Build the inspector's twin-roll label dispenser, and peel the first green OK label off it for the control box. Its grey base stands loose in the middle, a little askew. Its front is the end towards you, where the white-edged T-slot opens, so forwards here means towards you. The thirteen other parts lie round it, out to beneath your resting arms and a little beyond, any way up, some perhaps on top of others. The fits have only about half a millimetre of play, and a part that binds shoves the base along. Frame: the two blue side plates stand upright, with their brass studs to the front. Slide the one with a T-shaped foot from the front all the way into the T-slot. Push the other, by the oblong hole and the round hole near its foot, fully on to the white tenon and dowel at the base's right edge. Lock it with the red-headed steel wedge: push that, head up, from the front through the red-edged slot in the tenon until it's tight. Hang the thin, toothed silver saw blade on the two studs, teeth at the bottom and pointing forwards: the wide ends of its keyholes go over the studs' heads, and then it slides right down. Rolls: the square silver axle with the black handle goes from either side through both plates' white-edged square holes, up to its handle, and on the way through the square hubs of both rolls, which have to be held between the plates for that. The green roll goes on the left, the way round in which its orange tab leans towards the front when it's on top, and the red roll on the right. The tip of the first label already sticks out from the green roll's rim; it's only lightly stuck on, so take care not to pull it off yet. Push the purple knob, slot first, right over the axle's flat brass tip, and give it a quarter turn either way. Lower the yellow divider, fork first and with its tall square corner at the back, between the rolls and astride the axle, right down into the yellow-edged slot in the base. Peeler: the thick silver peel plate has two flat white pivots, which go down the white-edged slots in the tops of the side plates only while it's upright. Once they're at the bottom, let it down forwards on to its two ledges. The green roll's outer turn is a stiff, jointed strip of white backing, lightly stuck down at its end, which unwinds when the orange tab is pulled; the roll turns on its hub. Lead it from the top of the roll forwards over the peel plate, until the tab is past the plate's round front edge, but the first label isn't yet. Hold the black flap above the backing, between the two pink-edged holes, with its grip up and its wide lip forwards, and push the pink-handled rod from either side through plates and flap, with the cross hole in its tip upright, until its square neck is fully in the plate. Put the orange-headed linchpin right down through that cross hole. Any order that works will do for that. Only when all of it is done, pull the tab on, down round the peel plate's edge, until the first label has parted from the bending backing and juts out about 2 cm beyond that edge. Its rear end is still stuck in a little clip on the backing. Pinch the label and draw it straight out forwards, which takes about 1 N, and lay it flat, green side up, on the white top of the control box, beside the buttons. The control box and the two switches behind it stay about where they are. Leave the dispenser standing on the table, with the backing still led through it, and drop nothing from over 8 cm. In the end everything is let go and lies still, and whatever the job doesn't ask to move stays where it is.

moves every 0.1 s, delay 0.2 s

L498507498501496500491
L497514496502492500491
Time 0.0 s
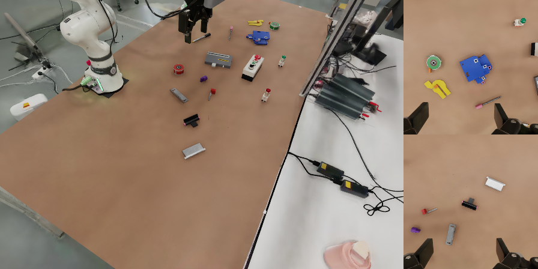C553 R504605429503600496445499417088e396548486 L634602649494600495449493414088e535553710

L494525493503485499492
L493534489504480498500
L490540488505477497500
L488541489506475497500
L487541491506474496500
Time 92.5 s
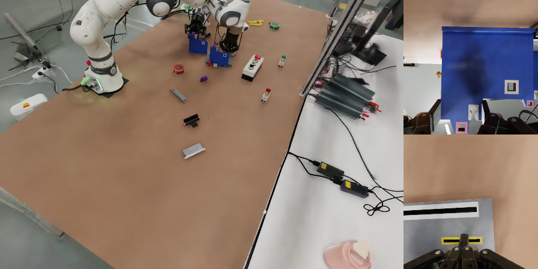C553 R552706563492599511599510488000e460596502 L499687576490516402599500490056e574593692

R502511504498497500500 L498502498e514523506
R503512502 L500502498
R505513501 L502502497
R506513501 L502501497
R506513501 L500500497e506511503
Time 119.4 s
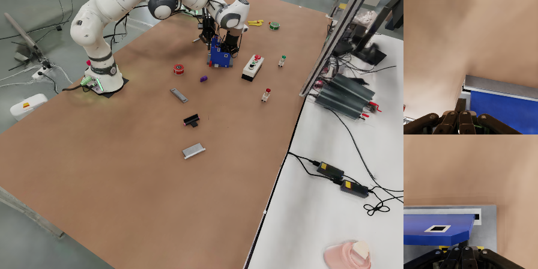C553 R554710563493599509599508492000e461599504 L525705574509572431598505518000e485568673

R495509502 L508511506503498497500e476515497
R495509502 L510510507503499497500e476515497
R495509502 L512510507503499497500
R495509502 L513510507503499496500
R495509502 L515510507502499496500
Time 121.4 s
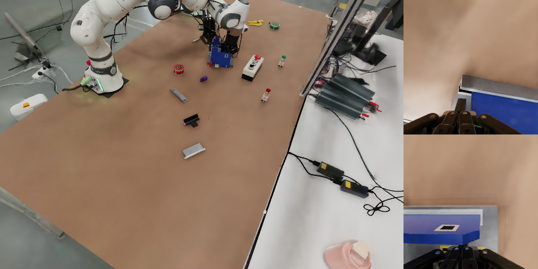C553 R554710563493599509599508492000e461599504 L527706573510572431598503518000e473574673

R494509502 L509507510503498498500
R494509502 L509507510503498498500
R494509502 L509507510502498498500
R494509502 L509507510502498498500
R494509502 L509508510503498498500
R494509502 L509507510502498498500
R496495501 L495503511502498498500
R497481501 L481498512502498498500
R497480500 L480498512502498498500
R498465500 L474488520
R498450499 L471480529e483483536
R498436498 L469471538502500500500e488473547
R496427498 L464464545502502501500
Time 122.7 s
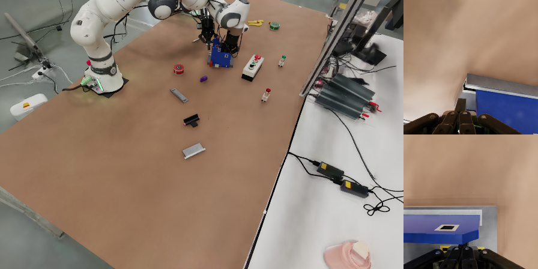C553 R555707564493599509599508492000e461598504 L524703574514572432598500519000e470573677

R493424497 L462465537504510499500
R491424496 L462467528507516498500
R489442497502501503500 L471478521506514500500
R489459497502501503500 L480487516504509502500e533470517
R488474498502500503500 L485494516503506503500e527478513
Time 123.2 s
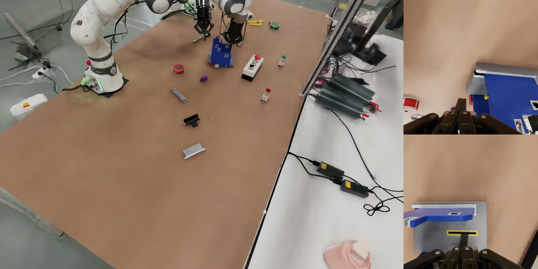C553 R557687563494600507599506491000e458592504 L516690580513573433599492510000e466567688

R488481499502500503500 L486500517503505503500
R488482499502500503500 L485502517503504502500
R488482499502500503500 L485503515503504503500
R490483499502500503500 L484501513502503503500
R492485498 L486498508501502503500
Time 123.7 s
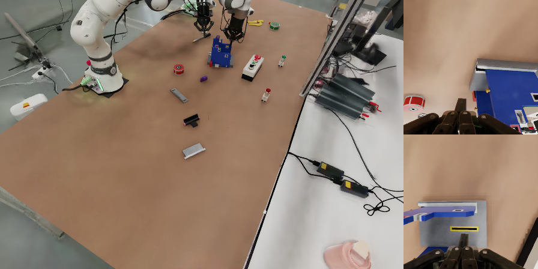C553 R556685563493599508599508491000e457590504 L516689582512574434599491508000e470564690

R494491498 L489496504500501503500
R496497499 L492495500
R497502499 L496496499
R499504500 L499498498
R501503500 L502500498
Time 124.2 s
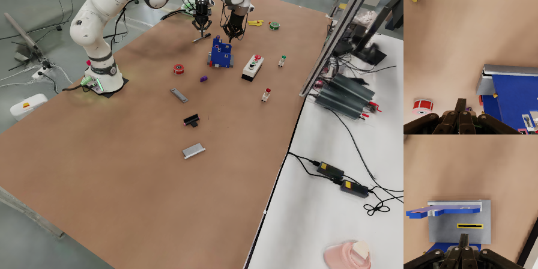C553 R554681562491599509599509492000e456588503 L512689584508575435600494505000e473561692

R502501500 L503502498
R503500501 L504502498
R503500501 L504502498
R503500501 L504502498
R503500501 L503502498
R503500501 L502502498
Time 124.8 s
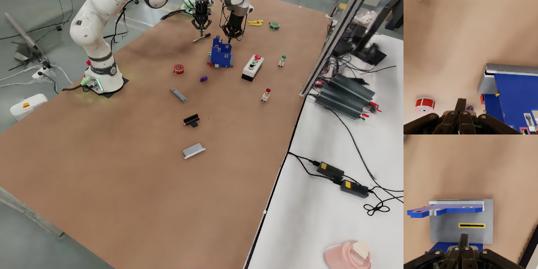C553 R554681562491599509599510492000e456588503 L512688584507575435600495505000e474561693

R502500501 L501502498
L501502498
L501502498
L501502498
L502501498
R500488493500504500527 L498495492501507496531
R499475486499508500527 L494489487503513494531
R499472484499509500525 L493487486503514494530
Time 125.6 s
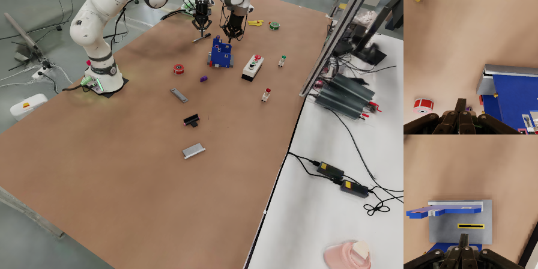C553 R554680562492599510599509491007e456586502 L512689584508576435600492503008e474561692

R493475473498515501513 L492480484503517493517
R485483464496521502500 L490475484504520493500
R479492455495525503500 L486470484504523493500
R477498450495528503500 L484465483503523494500
R477500449495529502500 L483461483501524495500
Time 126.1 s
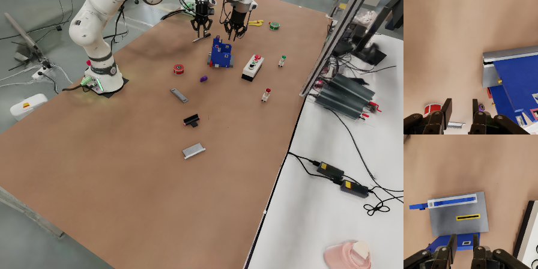C553 R555673554493599510596509474027e453582498 L511687578503579438596480480031e476561690

R477500449495529502500 L482459484501525496500
R477499451495529501500 L482460485500525496500
R477498452495529501500 L480462485500526496500
R477498453495529501500 L479464485499526497500
R477498453495528501500 L480465485499526497500
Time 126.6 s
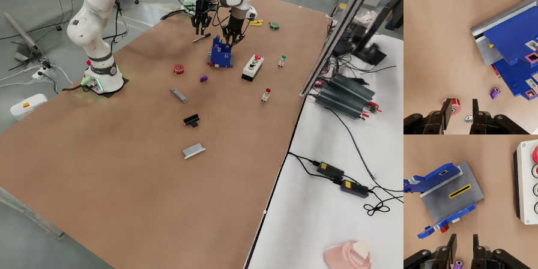C553 R550674534494599508579510439027e445572492 L506676570493581442579469447031e485557692

R478498453496528501500 L484466483498526497500
R478498454496528500500 L488466482498527496500
R476499455496529500500 L493468480497528495500e523494502
R474500456496529500500 L497469478497528495500e521496498
R470502459496529501500 L502471476496528495500
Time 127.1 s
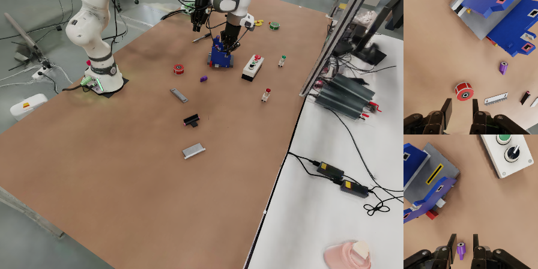C553 R546674518495600507556508418027e439566489 L502669564483582445558464427031e489555692

R468503460497529500500 L505473473495528495500
R464506463497528500500 L509476471495528495500
R461508465497528500500 L512481469495527493500
R468506476497520500500 L510488475497520494500
R466507479497520500500 L511492475497519493500
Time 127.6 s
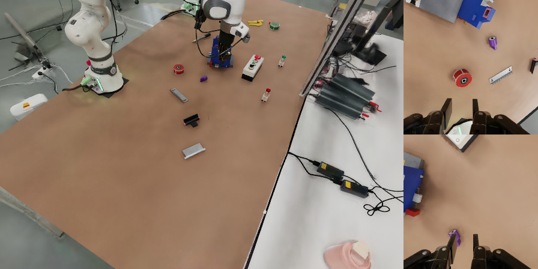C553 R537677502496600505524506403027e431561487 L504661554468579448529456415031e493557688

R465508480497521499500 L510493474496520492500
R469507483498518499500 L509493477497517493500
R466508480498519499500 L511490475496518494500
R463509478498521500500 L513488473495519494500
R468506481498519500500 L511488477495517495500
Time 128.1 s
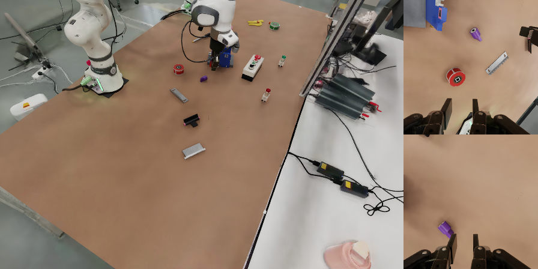C553 R527682494497600504501504400027e425557487 L508659546461579452506450414031e494561680

R465507480498520499500 L513487475495518495500
R464508479498521499500 L513487473494519495500
R468506482498518499500 L511488476494516495500
R465507480498519499500 L512488474494516495500
R464508479498521499500 L511487474493518495500
